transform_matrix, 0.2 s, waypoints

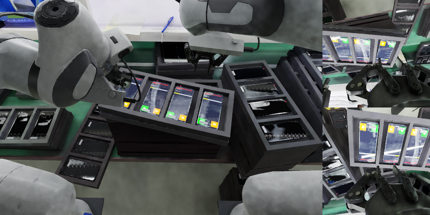R 423 -133 513, 3 2 -100, 16 99 2, 41. L 332 147 522, 42 -5 -91, 16 99 2, 45. Camera -123 -5 991, 62 1 -79, 2 -100 0
right matrix: -0.986 0.165 0.026 0.423 0.165 0.986 0.017 -0.133 -0.023 0.021 -1.000 0.513; gripper: 0.041
left matrix: -0.894 0.161 0.418 0.332 0.155 0.987 -0.048 0.147 -0.420 0.022 -0.907 0.522; gripper: 0.045

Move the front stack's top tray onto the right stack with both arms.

right matrix: -0.974 0.211 -0.085 0.438 0.209 0.977 0.034 -0.091 0.091 0.016 -0.996 0.504
left matrix: -0.901 0.179 0.396 0.333 0.166 0.984 -0.067 0.100 -0.402 0.005 -0.916 0.515
